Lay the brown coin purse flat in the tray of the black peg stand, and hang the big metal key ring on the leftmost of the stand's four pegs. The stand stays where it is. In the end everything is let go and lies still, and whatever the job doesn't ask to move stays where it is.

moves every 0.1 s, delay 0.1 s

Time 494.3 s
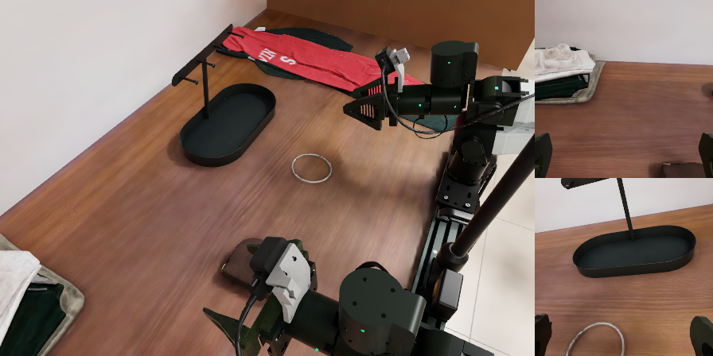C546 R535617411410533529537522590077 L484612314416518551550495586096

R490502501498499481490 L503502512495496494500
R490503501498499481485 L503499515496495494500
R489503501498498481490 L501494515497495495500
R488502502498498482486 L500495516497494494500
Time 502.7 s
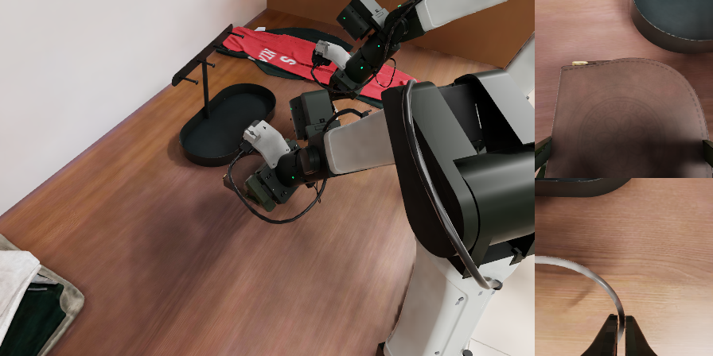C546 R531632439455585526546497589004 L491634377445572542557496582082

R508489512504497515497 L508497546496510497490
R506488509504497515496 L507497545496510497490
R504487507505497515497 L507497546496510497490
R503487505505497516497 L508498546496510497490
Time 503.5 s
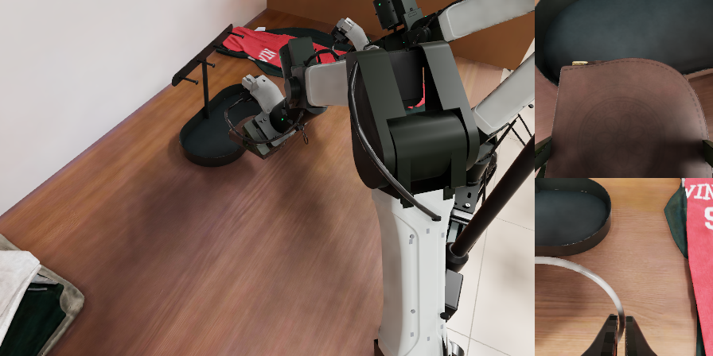C546 R532622450430560539546496589004 L491632408455579543568499573082

R502484503505500519497 L500501543496509498490
R503491499501499514497 L500502531497508498490
R503492498500499514497 L493505523499506498490
R502491499501499514497 L488505518499504499490
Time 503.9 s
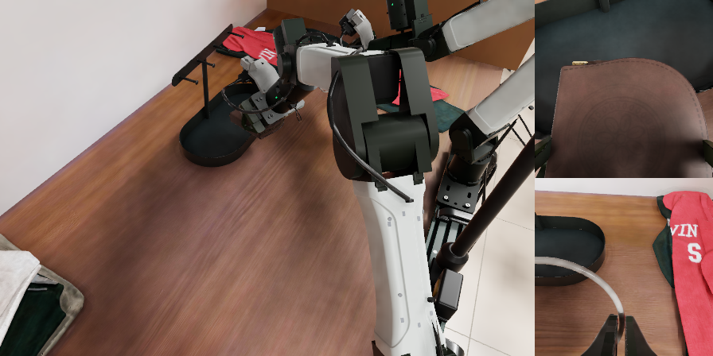C546 R532617453421543544547496588004 L491632420459581543573500569082

R502493500500500513497 L485506517499503499490
R503501497497499509497 L485507510
R504505496496499506497 L485507507
R505507495495500503497 L487506506
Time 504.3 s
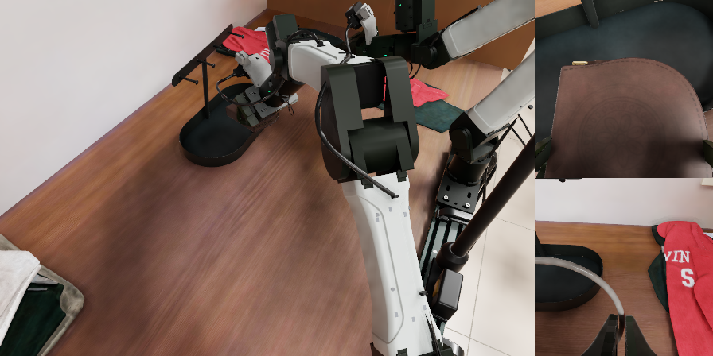C546 R531613455417533546547497588004 L487632424460581544573500568082

R505506495496500502497 L489505506
R505506496496500502497 L490506504
R505506496497500501497 L490506503
R503503497 L489507503
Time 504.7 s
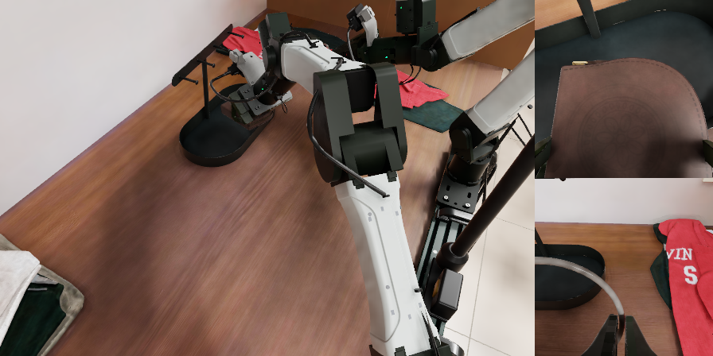C546 R532614454417533545547499588004 L485633427460580544574500568082

R501500498 L489507503
R501499499 L491506502
R501498500 L494506501
R501498500 L496505500
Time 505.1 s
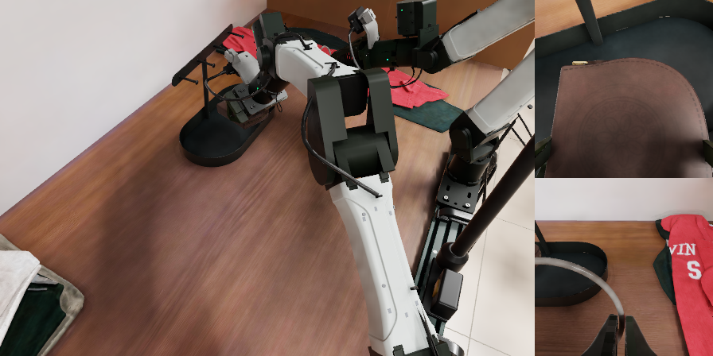C546 R532615454417533544547501588003 L482633428460580544574500568082

R500497500 L497505499
R500498500 L497505498
L497505498
L497505498
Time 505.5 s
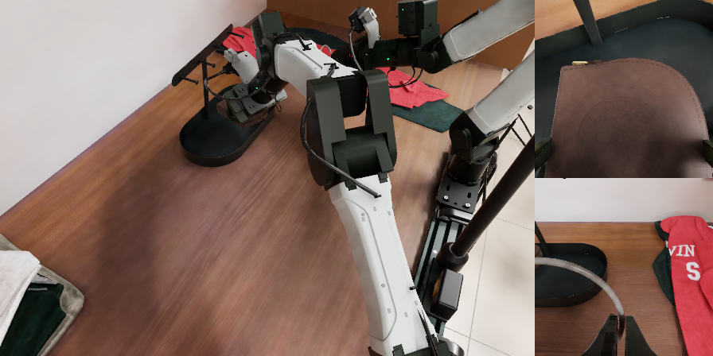C546 R532615454417533544547501588003 L482633428460581544574500567082

L498504499
hold
hold
L501499501500500500481
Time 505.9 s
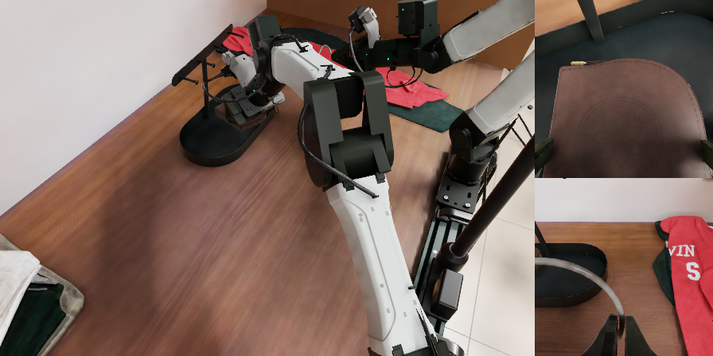C546 R532615454417533544547501588003 L481635428461581543574500567080

L500499500500500500481
L500499500500500500481
hold
hold
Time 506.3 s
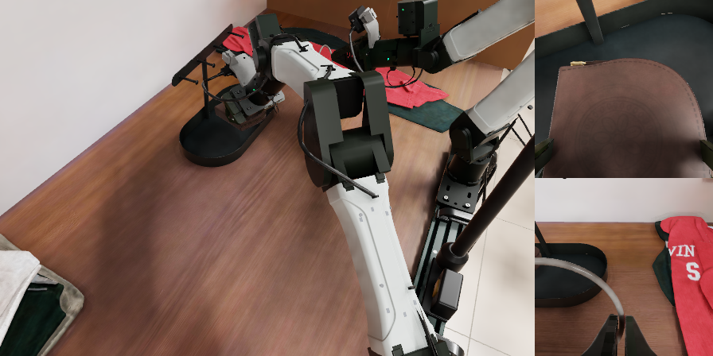C546 R532615454417533544547501588003 L481634428461581543575500567080

L490503506504495504490
L481505511508489508490
L477511510508487509490
L477518504505485508490
L483522500502487506490
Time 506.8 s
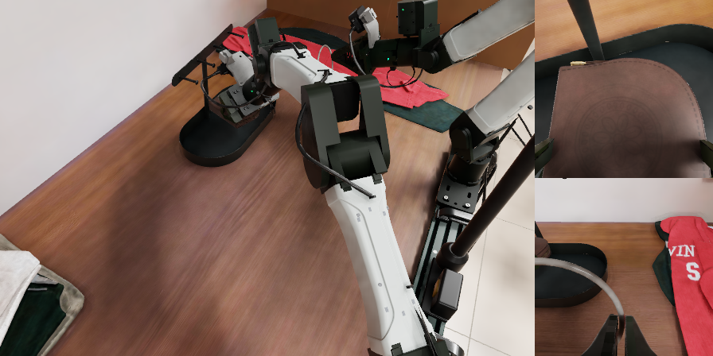C546 R532615454417533544547501588003 L476636433452574547569499572080

L486523499502489504490
L489518501503491504490
L490516501503492504490
L492517499501493503490
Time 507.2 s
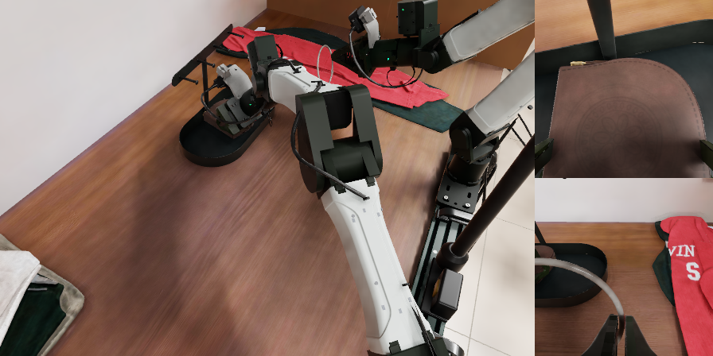C546 R532615454417533544547501588003 L473643434447572545565500576080

L495519497500495502490
L496515498500496501514
L498511497499497501500
L498509496499497500514
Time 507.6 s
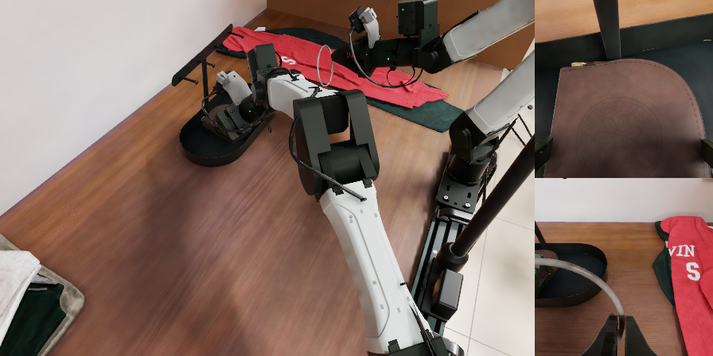C546 R532615454417533544547501588003 L472647434445571544563500578087

L498504497500497501500
L498497498
L499493498
L499484498501498501500
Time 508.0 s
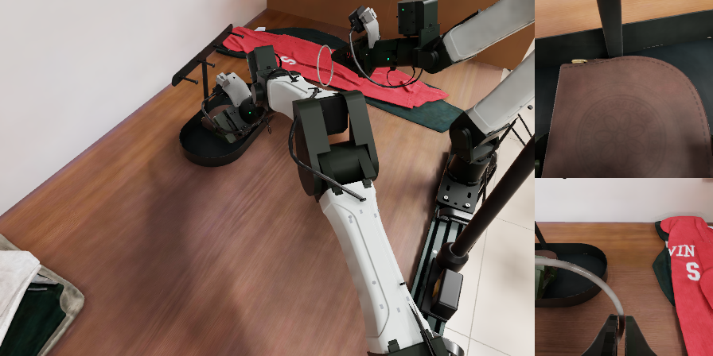C546 R532615454417533544547501588003 L472648433445571543562501578095

L499475499502499502500
L503466497501501501500
L507455495500504499500
L517447493498510496500
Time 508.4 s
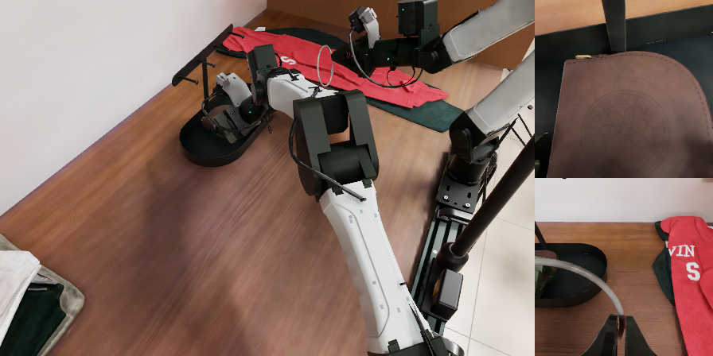C546 R532615454417533544547501588003 L473647432446573541563502578095

L525442493498515493500
L528443487501513496500
L530450480504509499500
L527463478504506501500
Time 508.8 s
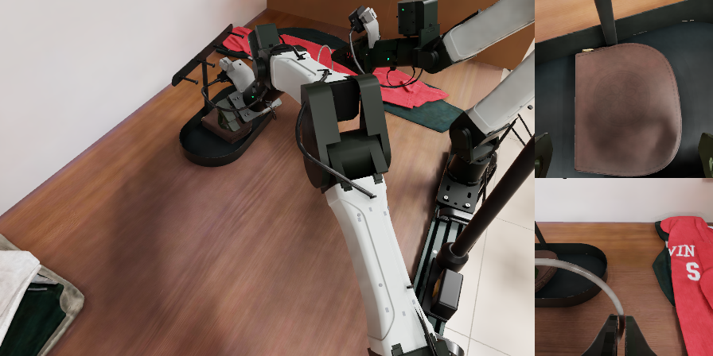C546 R532615454417533544547501588003 L478636427454578543570502571095

L521473470503503501500
L518479464502502502500
L515479458
R495499496500500501497 L510475457503500502500
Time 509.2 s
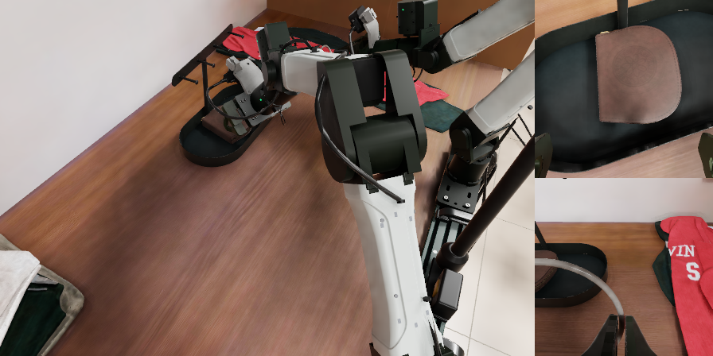C546 R532615454417533544547501588003 L483631415455577545572502569095

R489498491500499502497 L504474456504499503500
R485498487500499502497 L501476454504499503500
R487499489 L499482463503499502500
R484499487499501503497 L497484461502498502500
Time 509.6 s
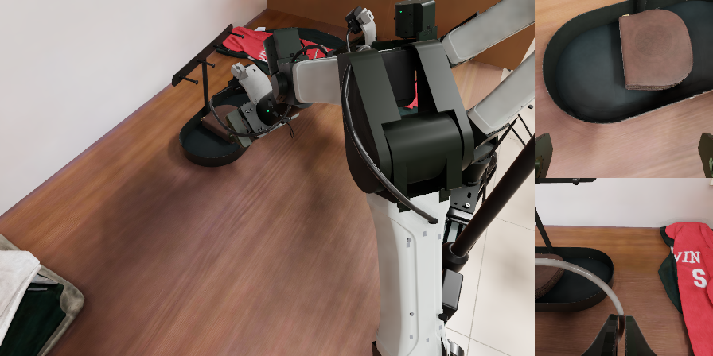C546 R529614451415531544546500589003 L485627405454575547572501570095

R479497483500501504497 L498485459502498502500
R475499479499500504497 L498485453502498502500
R482502486498502502497 L498484463503499502500
R480504485498503502497 L498484462503499502500
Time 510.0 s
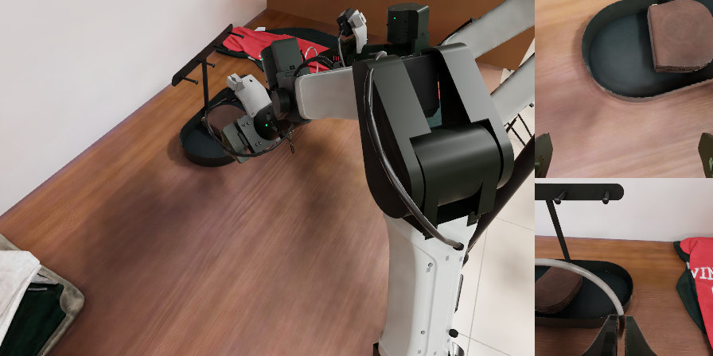C546 R522611445413524542543499590003 L483624392451574547570501571095

R475504481498502502497 L500487459503499502500
R469504477498502503497 L500488453502499502500
R477505484498503502497 L500488463502499502500
R477504486498504502497 L500489463502499502500
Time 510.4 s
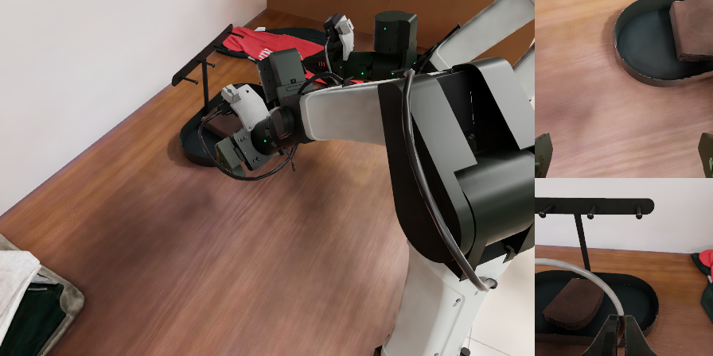C546 R513610437411520540541499591003 L482621380449572547568501573095

R474500484499503503497 L501491460
R467498479500502504497 L500491452502499501500
R473495486500503504497 L500491463503500502500
R471491487500503505497 L502493468
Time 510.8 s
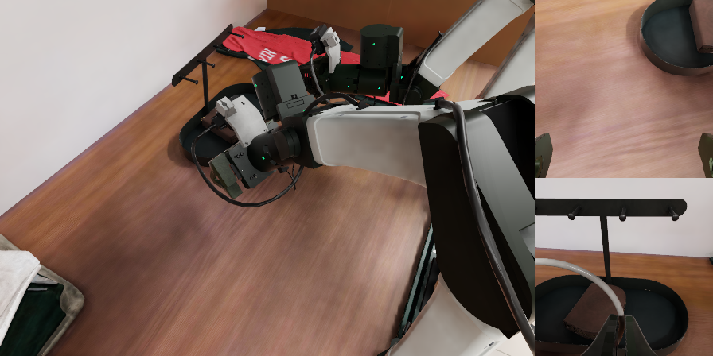C546 R504611428410517539540499592003 L480617367446570547566501575095

R468490485501503506497 L503496469501501501500
R462490479501502506497 L503497464501500501500
R471493485501502504497 L503497471
R469493489501503504497 L505500481
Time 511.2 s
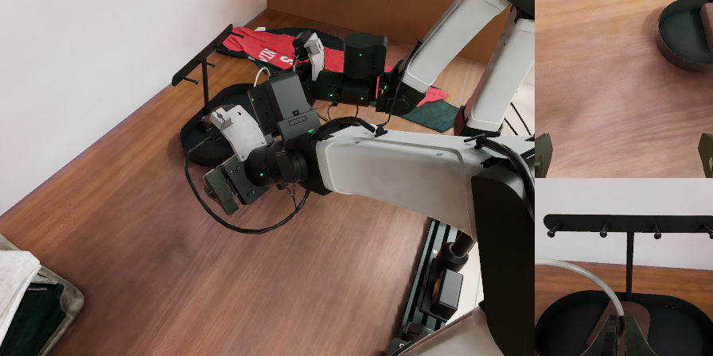C546 R495609421409512539539499592003 L480615359445568548566500575095

R467492491501503505497 L506504490
R464494489501501504497 L506506492
R471496492500501503497 L506506492
R475496498 L505505492
